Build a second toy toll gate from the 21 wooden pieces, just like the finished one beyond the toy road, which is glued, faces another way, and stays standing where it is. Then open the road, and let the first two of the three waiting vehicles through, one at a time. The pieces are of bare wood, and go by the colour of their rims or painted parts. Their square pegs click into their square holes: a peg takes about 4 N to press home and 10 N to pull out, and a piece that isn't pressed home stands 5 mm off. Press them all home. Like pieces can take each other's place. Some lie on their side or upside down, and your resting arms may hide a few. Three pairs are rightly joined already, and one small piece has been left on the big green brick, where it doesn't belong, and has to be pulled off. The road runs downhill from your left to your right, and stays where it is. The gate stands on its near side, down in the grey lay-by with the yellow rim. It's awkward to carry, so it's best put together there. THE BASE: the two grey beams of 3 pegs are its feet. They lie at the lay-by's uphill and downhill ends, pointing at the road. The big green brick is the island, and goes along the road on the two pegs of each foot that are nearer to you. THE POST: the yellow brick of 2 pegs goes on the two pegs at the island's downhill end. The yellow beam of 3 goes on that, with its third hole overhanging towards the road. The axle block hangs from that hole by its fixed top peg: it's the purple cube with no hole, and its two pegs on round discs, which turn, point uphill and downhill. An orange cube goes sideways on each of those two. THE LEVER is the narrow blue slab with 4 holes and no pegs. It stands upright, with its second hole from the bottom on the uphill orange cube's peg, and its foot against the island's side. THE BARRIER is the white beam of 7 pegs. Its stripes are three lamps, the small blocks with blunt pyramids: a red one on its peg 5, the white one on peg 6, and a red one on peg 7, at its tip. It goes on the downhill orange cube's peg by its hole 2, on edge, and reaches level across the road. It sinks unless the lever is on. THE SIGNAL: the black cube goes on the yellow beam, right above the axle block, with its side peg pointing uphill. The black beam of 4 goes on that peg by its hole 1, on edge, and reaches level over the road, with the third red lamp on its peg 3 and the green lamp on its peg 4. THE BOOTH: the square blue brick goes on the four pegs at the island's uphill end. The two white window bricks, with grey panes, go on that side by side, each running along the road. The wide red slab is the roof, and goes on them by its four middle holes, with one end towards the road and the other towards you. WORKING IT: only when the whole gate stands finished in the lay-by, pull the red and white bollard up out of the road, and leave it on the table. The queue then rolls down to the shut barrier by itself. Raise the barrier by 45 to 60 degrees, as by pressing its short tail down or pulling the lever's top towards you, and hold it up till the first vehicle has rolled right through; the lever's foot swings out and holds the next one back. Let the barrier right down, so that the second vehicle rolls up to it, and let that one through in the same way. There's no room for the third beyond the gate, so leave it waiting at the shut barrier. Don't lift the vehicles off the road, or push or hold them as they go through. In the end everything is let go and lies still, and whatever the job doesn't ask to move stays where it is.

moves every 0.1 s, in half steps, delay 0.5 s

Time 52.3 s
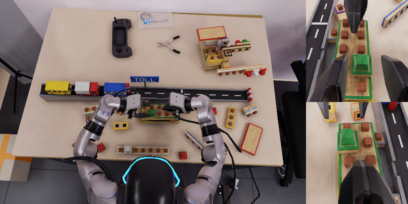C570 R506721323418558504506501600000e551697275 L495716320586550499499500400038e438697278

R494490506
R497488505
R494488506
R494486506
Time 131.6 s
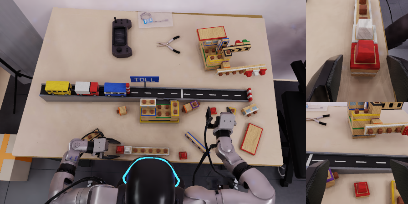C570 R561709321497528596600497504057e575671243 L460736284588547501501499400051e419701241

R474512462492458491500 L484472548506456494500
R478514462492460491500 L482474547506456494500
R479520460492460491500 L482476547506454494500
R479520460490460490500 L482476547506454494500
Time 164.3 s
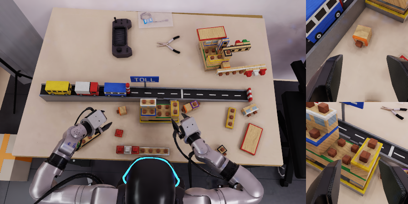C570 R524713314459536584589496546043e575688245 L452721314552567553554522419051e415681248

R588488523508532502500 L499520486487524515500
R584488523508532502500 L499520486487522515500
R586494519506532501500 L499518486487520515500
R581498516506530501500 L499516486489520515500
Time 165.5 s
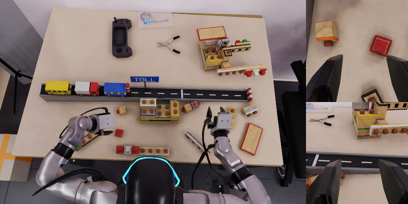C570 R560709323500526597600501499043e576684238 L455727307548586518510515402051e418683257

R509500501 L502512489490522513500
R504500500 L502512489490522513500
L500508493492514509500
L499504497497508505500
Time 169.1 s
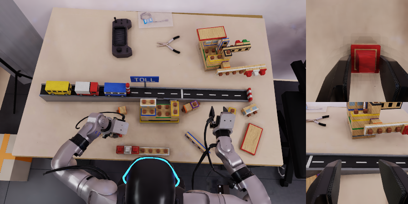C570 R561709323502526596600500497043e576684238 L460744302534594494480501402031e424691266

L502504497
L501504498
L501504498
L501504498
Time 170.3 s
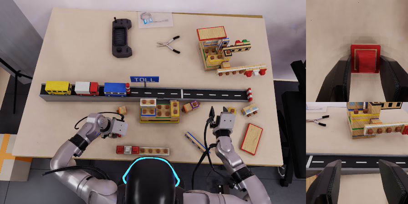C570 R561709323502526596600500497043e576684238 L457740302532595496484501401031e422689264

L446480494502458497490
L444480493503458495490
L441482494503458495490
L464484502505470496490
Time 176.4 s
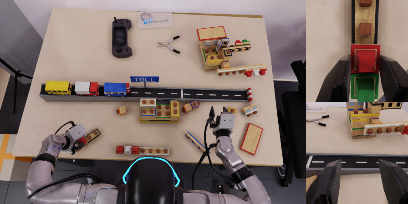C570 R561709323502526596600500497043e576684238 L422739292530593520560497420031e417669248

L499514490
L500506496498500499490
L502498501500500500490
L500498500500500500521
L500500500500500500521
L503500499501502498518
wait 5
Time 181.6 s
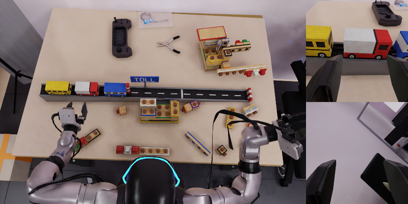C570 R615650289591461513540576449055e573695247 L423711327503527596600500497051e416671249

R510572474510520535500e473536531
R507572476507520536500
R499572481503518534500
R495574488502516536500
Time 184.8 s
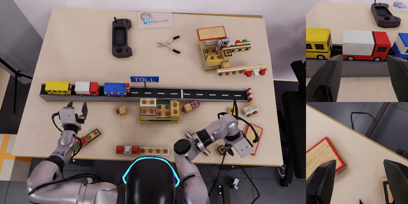C570 R581730282542579455416515448055e525703278 L423710327503526596600500497051e416671249

R483480518497490498500
R488480516496490495500
R491478520499490495500
R492476523501488494500e481472505
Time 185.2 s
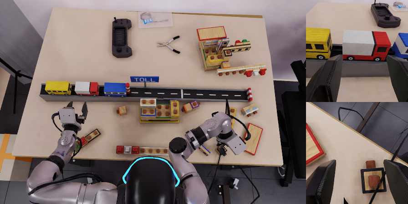C570 R575732282537579451417505445055e521700279 L423710327503526596600500497051e416671249

R492476523501490494500e482468508
R494478519501492494500
R503480515501494491500
R507476520503492490500
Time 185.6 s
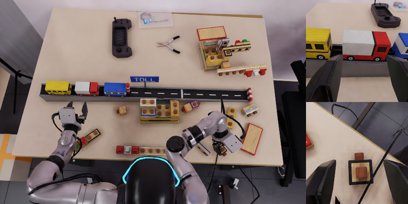C570 R571733282535578448418499443055e518697280 L423710327503526596600500497051e416671249

R509472521504492489500
R509472521506492490500
R510472522506492490500
R510472522507494488500
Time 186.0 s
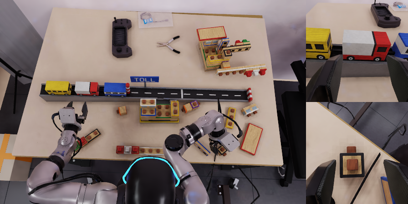C570 R568734282533578447419495442055e516695280 L423710327503526596600500497051e416671249

R509476517506494490500
R506484510504496493500
R504492505
R502496501
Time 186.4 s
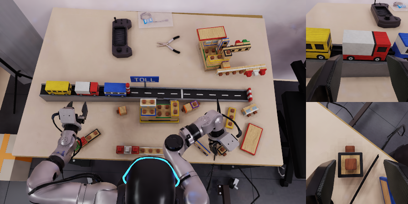C570 R568733283534578447419495441055e516694280 L423710327503526596600500497051e416671249

R502500501
hold
hold
R506518494
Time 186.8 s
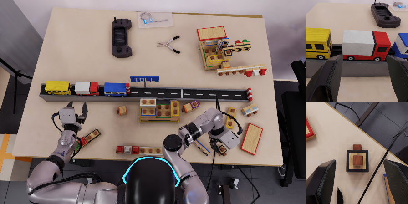C570 R569730285539577450421500439055e515694280 L423710327503526596600500497051e416671249

R509532489500502500500
R508542486
R504534489
R503528490e504490505
R503526490e503486506
R503524488
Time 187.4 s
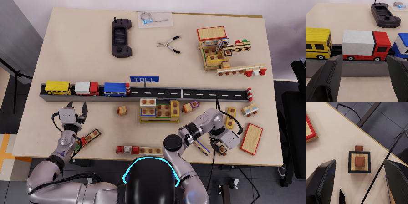C570 R570732284540577450421501439055e516695280 L423710327503526596600500497051e416671249

R503524488
R503518490
R502518492
R502518492
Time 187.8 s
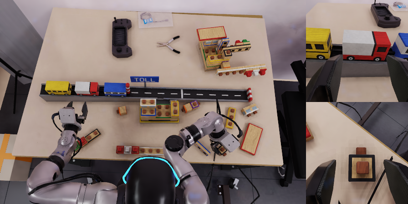C570 R571737283539578451421502439055e516696280 L423710327503526596600500497051e416671249

R501516494e504492505
R500510496e504490505
R499506495
R499506495497502501460
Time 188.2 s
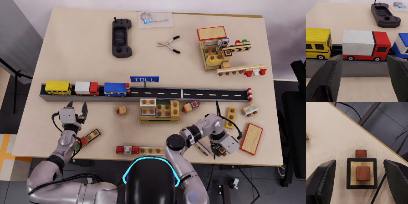C570 R572740282540577450421501439055e517695280 L423710327503526596600500497051e416671249

R498504496497502501460
R498502496497502501460
R498502496500500500469
R498502496500500500469
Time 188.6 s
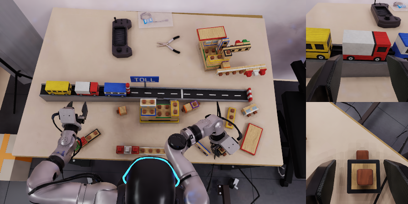C570 R572741281539577450421501439055e518694281 L423710327503526596600500497051e416671249

R499502497500500500469
hold
hold
hold
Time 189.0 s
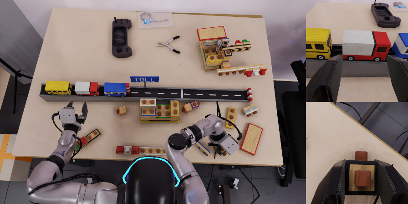C570 R573741281539577450421501439032e518694281 L423710327503526596600500497051e416671249

hold
R503474511500494500490
R509446521500486500490
R523440541499474497490
R531452555499466497490
R534470566499460497490
R532476573501456498490
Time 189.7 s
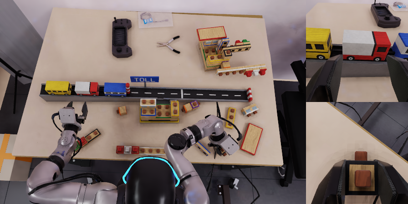C570 R572741281539577450421501439031e517694281 L423710327503526596600500497051e416671249

R532478573501456498490
R530480572499456497490
R520484553499470497490
R518484545499474497490
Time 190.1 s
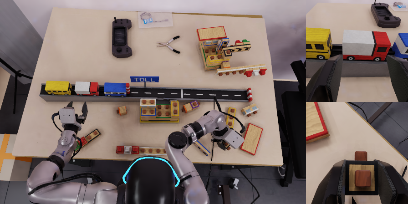C570 R576734289547577457432500426031e519690282 L423710327503526596600500497051e416671249

R518486540501476498490
R518486540501476498490
R513488533501480498490
R512492528499484497490
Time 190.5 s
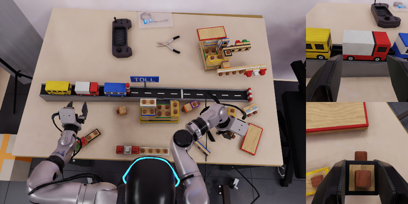C570 R581732300555578470452500412031e523689284 L423710327503526596600500497051e416671249

R510496522500488496490
R510498522502488497490
R509498521502490497490
R511496520501490498490
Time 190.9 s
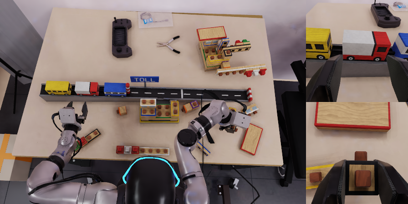C570 R584731306558578477463500407031e526688284 L423710327503526596600500497051e416671249

R510498519501490498490
R506496517501492498490
R505496512
R503494506
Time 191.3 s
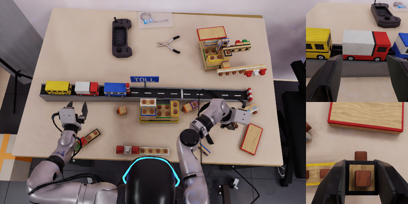C570 R585731309560578480469500405031e529689284 L423710327503526596600500497051e416671249

R504492505
R502492504
R502492504
R503494502
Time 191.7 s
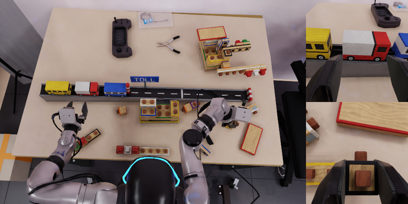C570 R586732311561578483474499403031e531689284 L423710327503526596600500497051e416671249

R501494503
R502496501
R500496500
hold
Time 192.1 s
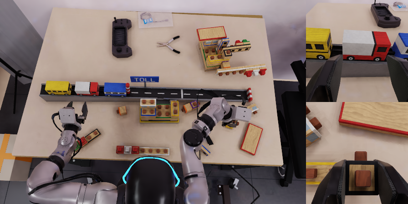C570 R586732312561577483474499403031e531689284 L423710327503526596600500497051e416671249

hold
hold
hold
R497506501
R495512501500496500490
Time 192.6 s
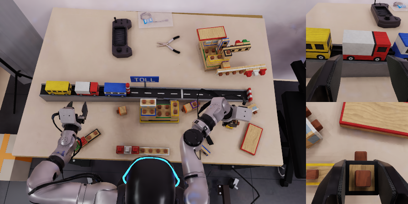C570 R586731311561577483473500404031e531689284 L423710327503526596600500497051e416671249

R497514501
R500516496
R503512495
R502508497
R499506497
R499506497
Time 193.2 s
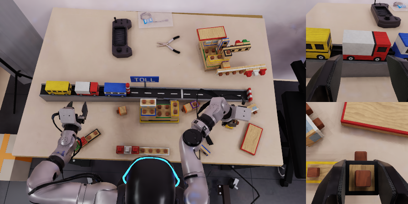C570 R585732312562577485476500403031e530689284 L423710327503526596600500497051e416671249

R500506496
R500506496
R499506497
R500504500
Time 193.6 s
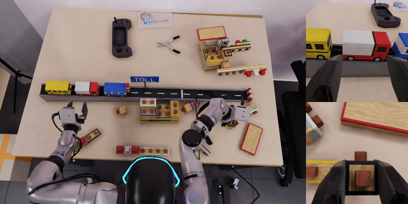C570 R586733312562577485476500403031e530690284 L423710327503526596600500497051e416671249

hold
hold
hold
hold
R501500498
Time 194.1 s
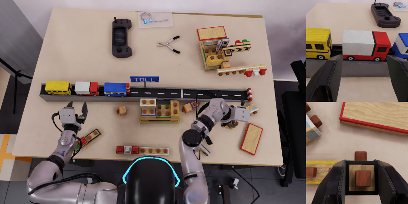C570 R586733312562577485476500403031e530690284 L423710327503526596600500497051e416671249

R500502496
R500506496
R499510497
R499510502
R498510503
R499512502
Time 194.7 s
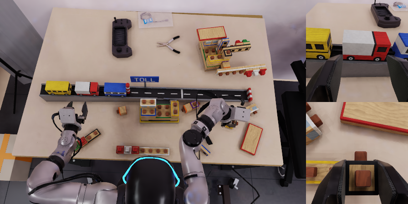C570 R586734312562577485475500403031e530690284 L423710327503526596600500497051e416671249

R500516500
R500510500
R500504500
R498504499
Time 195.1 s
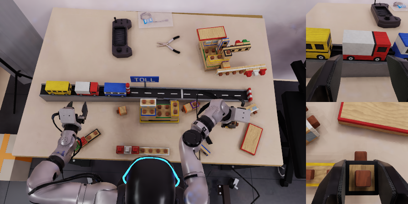C570 R586734311562577484475501403031e531690284 L423710327503526596600500497051e416671249

R498504499
R498504499
hold
hold
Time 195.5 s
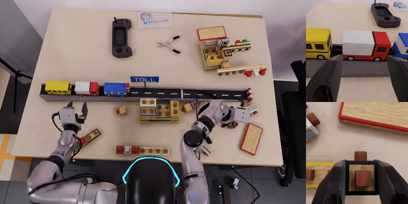C570 R586736312562577485475500403031e531691283 L423710327503526596600500497051e416671249

R498504499
R497508498
R495514497498500503490
R495516497
R492518498497500505490
R490520497496498507490
R490520497496498507490
R492518493496500507490
R492518493497500505490
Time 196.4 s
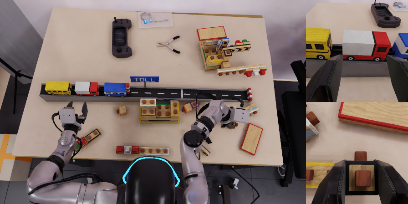C570 R586737312562577485476500403031e532691283 L423710327503526596600500497051e416671249

R492518493
R494516494
R491518495497498505490
R491518495497498505490
